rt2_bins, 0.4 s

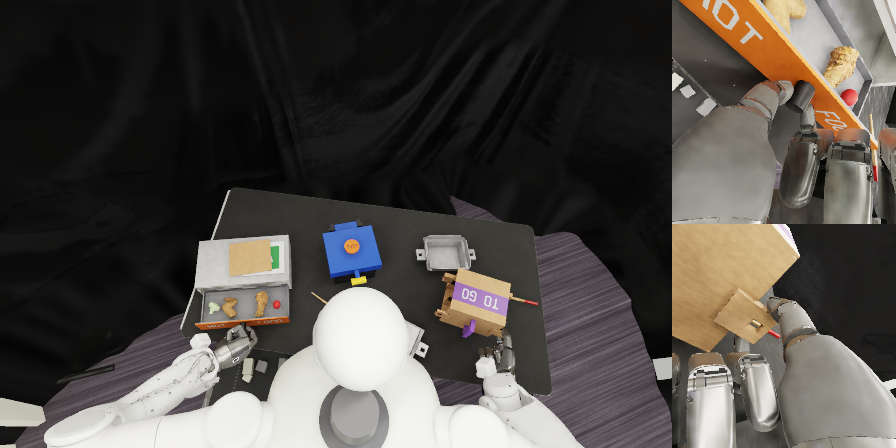R 261 -448 129, 99 -14 0, 0 0 100, 38, tips -43 -75 204, -42 -125 202, -23 -72 106, -6 -78 95, 15 -80 89. L 278 336 53, 86 9 -50, 10 -99 0, 18, tips -42 85 196, -41 114 197, -18 76 104, 0 81 93, 21 83 87. Camera 10 32 1243, 48 1 -88, 2 -100 0

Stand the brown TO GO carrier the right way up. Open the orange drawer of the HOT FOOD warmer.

0 128 128 128 128 128 128 255 128 128 128 128 128 128 128 128 128 128 128 128 128 128 128 128 128 128 128 129 128 153 125 122 130 126 133 129 128 128 128 128 128 128 128 128 128
